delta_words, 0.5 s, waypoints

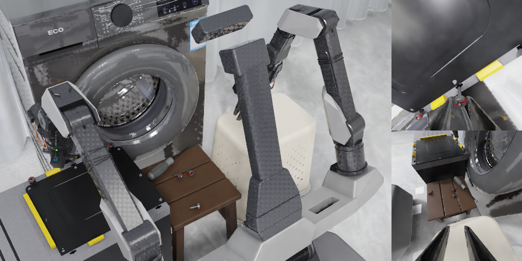R 139 1001 1175, -45 88 -13, -27 0 96, 19. L -385 1039 1025, 2 92 39, -100 -1 9, 17. Camera 1467, 0 67 74, 100 0 0

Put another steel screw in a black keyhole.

R tipaway 0 L down 15 tipaway 0 close 17
